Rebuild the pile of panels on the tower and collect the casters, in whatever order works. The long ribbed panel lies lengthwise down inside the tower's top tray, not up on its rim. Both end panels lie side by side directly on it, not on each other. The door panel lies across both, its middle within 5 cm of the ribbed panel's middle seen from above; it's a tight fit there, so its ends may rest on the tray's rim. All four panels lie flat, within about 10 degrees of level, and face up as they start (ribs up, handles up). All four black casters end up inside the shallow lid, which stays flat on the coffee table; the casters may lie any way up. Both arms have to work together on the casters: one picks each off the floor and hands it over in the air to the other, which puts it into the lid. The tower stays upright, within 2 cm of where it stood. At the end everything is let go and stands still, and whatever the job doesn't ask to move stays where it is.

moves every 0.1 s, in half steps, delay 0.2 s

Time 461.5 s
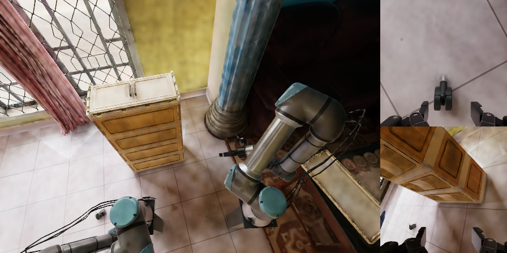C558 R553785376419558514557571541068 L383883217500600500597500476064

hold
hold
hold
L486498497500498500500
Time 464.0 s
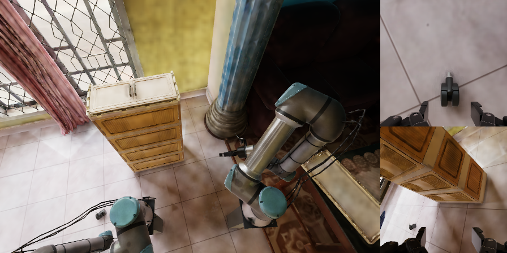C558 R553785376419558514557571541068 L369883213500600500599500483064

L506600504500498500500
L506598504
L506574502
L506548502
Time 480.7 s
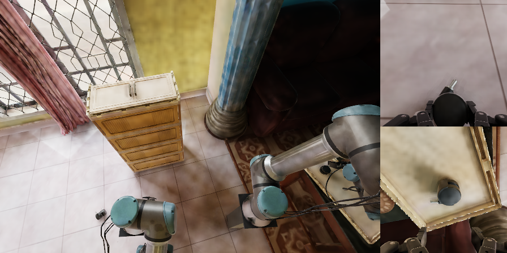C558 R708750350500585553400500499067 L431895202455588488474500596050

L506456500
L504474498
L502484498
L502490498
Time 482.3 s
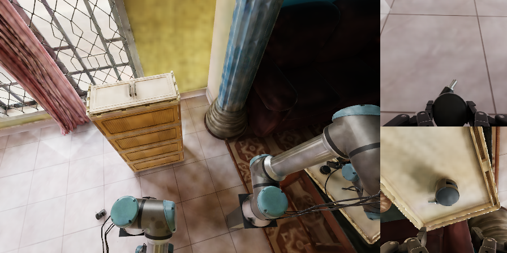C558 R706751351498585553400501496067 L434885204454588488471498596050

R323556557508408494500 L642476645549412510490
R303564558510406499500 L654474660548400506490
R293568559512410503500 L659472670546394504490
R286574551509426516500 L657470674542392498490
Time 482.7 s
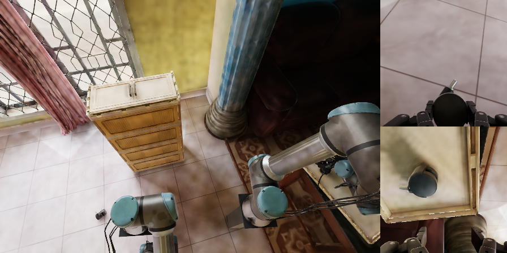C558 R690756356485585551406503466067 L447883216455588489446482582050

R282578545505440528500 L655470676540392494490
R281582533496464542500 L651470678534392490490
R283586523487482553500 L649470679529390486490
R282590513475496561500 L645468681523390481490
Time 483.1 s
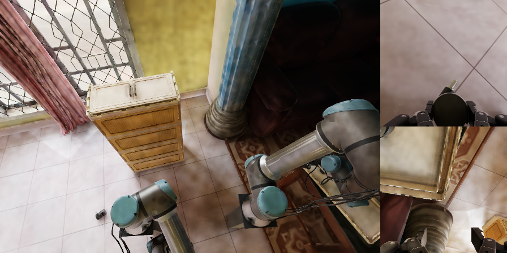C558 R665765363464581546422501438067 L467880236460591486417471547050

R284594505465506566500 L644466683519390477490
R286596497457510566500 L640462685513388471490
R285596491453510566500 L636458687506388466490
R287596483453508562500 L628452692500388458490
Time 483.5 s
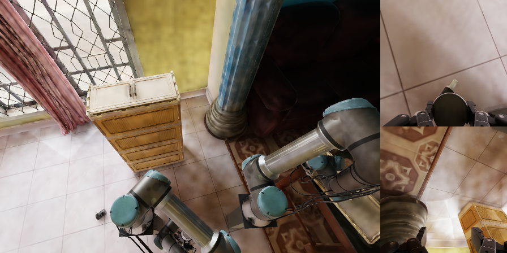C558 R639775365444574538427477436067 L485876257475595481403475502050

R287596479453504560500 L620444694495388450490
R286596475455502556500 L611430703493390444490
R286596473457498552500 L601416707493392440490
R286594469460498548500 L585400714495398438490
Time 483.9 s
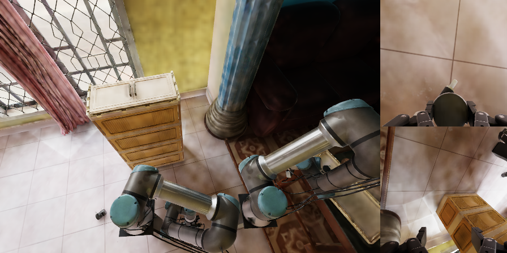C558 R613787364427562527435447445067 L502870279502597475410491457050

R288594467464496546500 L575386714499404438490
R288592463468496544500 L563374715503412440490
R288590461470496540500 L557364713507418442490
R288590459474498537500 L549356712509424445490
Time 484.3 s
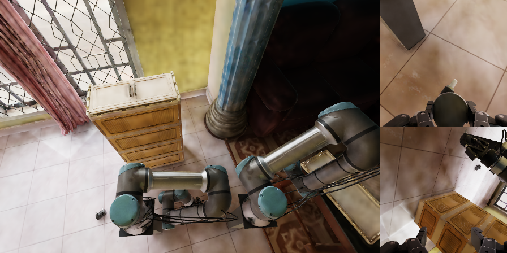C558 R588799361415549517449426456067 L513859304536591481437509423050

R290590459478498535500 L545350710511430449490
R298586458482502531500 L538354696512438455490
R306580458483504529500 L534358685512444461490
R340566462487504523500 L526382651511454471490
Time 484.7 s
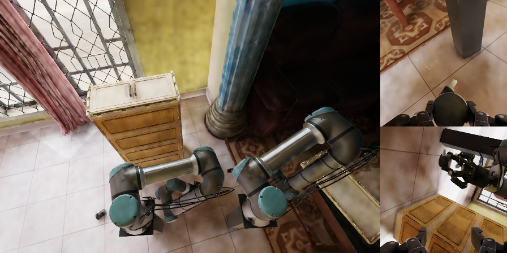C558 R563809357407536511462415464067 L520843329560580500469523408050

R370554469491504516500 L518404621509464478490
R413536476495504510500 L510436582507476486490
R447522485496502506500 L507460550504486492490
R472512491 L503478526502492496490
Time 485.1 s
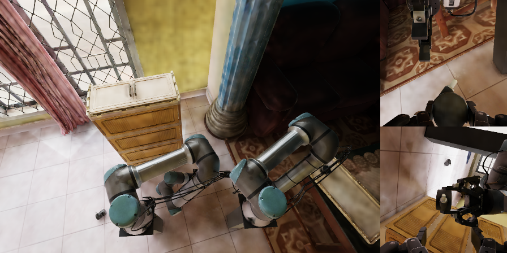C558 R542818352404527511471409469067 L524828348568571516491530405050

R486508497 L501490514
R492504498 L500496506
R496504498
hold
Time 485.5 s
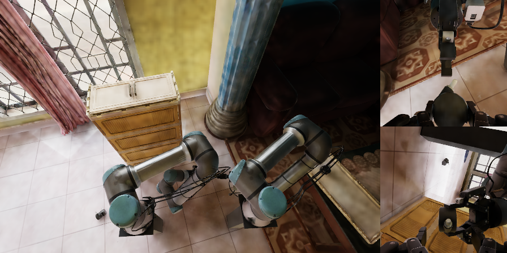C558 R538820351404526511472409470067 L525824353569569520496531405050

hold
hold
hold
hold
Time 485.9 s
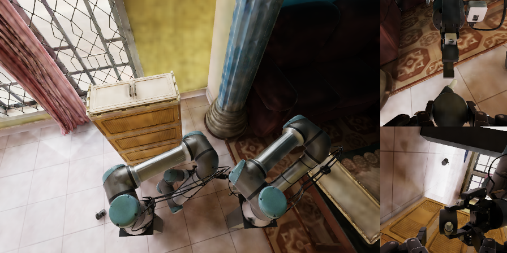C558 R537820351404525511472408471067 L525824353569569521497531405050

hold
R484504503
R468508504
R438514507
R414522508
R408522509
R410522507
R434516503
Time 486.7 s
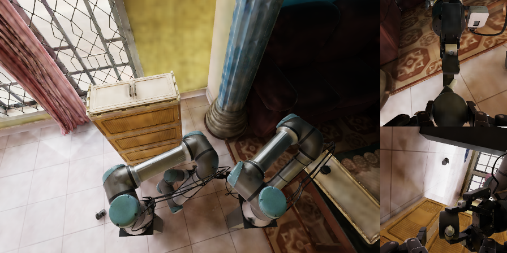C558 R531822352404526511472409471067 L525824353569569521497531405050

R458510502
R476504501500500500460
R488502501500500500460
R494500500500500500460
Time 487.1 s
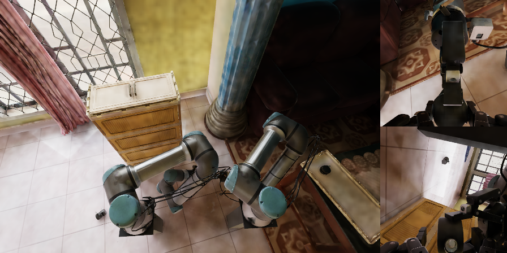C558 R523824352404526511472409471067 L525824353569569521497531405050

hold
R498500500500500500460
R500500500500500500460
R500500500500500500464
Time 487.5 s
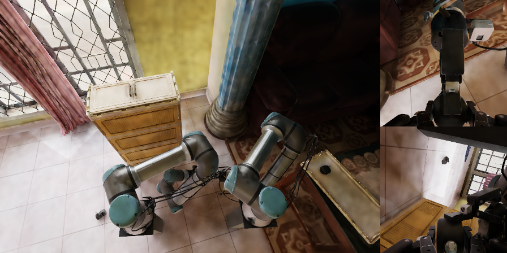C558 R522824352404526511472409471039 L525824353569569521497531405050

R500500500500500500464
R500500500500500500464 L500498500500500500522
L500498500500500500522
L500498500500500500522
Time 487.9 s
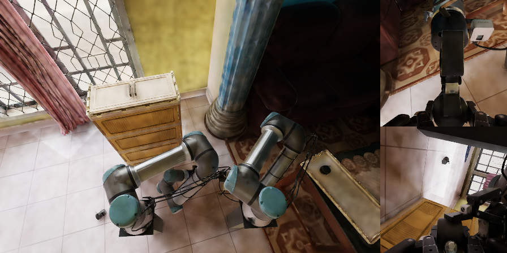C558 R521824352404526511472409471036 L525824353569569521497531405050

L502498500500500500522
R520494499 L488486497500500500521
R538490496 L476472493
R576476490500496500490 L444468493494490492500
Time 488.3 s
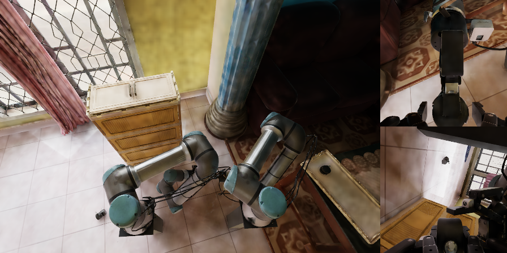C558 R521824352404526511472409471036 L524824353569569521497531405069

R607462486500490498490 L416468496483482487500
R647442480500478494490 L398512511467462474500
R675424475502466492490 L389556524452444464500
R697408470503458490490 L384596536442432455500
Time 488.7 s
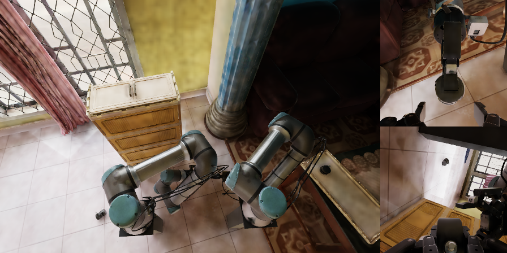C558 R531822351404526509472409470036 L517821352571568521502527404072

R710398465505454488490 L380624544437424447500
R716390465509454486490 L368642549437420443500
R720388463511456483490 L356652549437420439500
R720386463513460481490 L342658546445424443500
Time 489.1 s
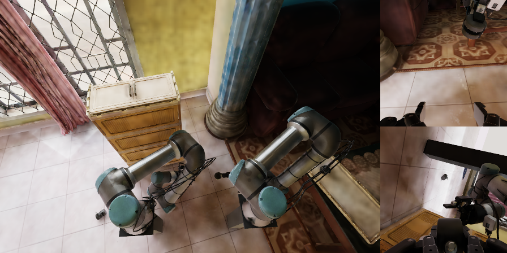C558 R551813349405530495473410465036 L505831356575561526529504404072

R720386463513462479490 L330658545451428446500
R720386463513466475490 L316652536462436460500
R720384463513468473490 L307646528468444472500
R720384461513474471490 L296634514475452487500
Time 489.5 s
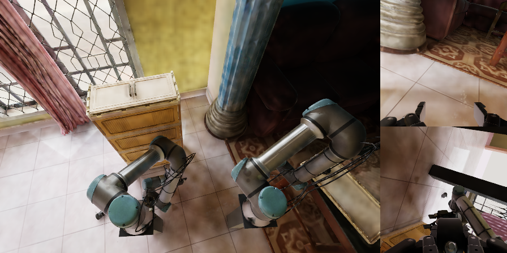C558 R577800345410538480474414456036 L487849362578550537555473421072

R720384461512476469490 L288622503478460501500
R720386461510482465490 L281610487479464515500
R720388461508486464490 L274598474479468523500
R722390463508492458490 L271586456478472533500
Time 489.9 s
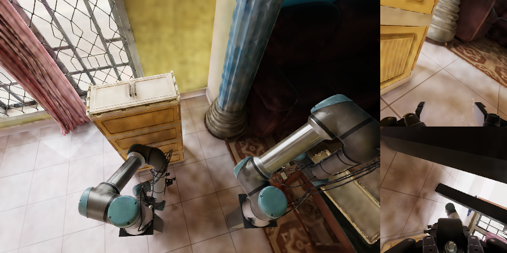C558 R604786341418549472470420448036 L463866365573550548568460438072

R722392463506496454490 L269576442478474541500
R726396464503504448490 L270564428478480547500
R728398464501510444490 L269556416479484553500
R733408466499522438490 L271548406477492557500
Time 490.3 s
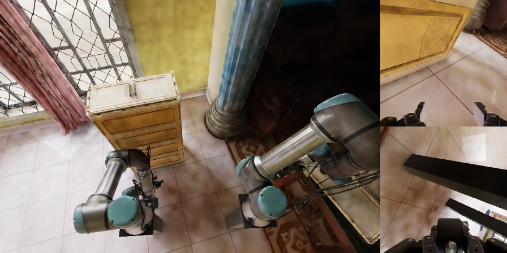C558 R631774337429564471459428444036 L435877361559563551580465451072

R735416468499530432490 L272542398475498559500
R739428470498542428490 L274534389473508559500
R743440471498550424490 L276528383471514560500
R747454473500562422490 L277520377469520558500
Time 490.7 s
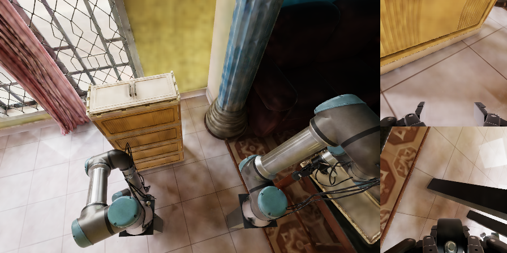C558 R658763333445580476438441448036 L408884351540579547589481458072

R751466475502568422490 L279514373467526554500
R745480477508574423490 L281506369465532550500
R739490480512576425490 L283500365462536546500
R701512482515566437490 L285494363462540540500
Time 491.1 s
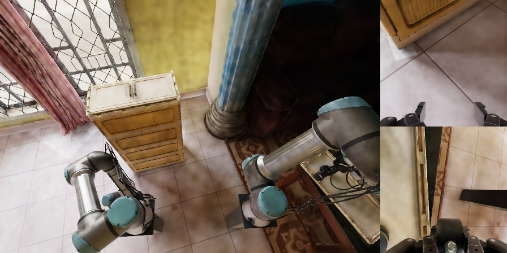C558 R688757330468594486413465466036 L381887338521591535588498452072

R667532483515554449490 L287490361460542536500
R616554488512538465490 L299484368461542530500
R574570490509524478490 L309482376463542524500
R542576494505514488490 L344482396469536518500
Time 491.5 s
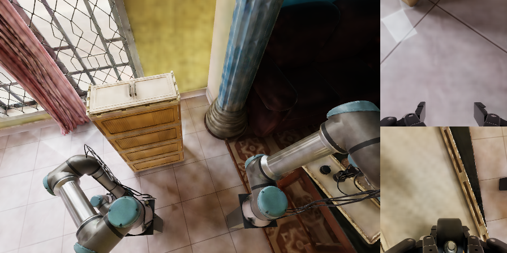C558 R713758329493600497401493491036 L355887322508598517579504439072

R520578495502508494490 L376482416475530511500
R508560496500504498521 L415486442484520507500
R504540496500502500521 L448490465490512505500
R500524496500500500521 L471494481496506502500
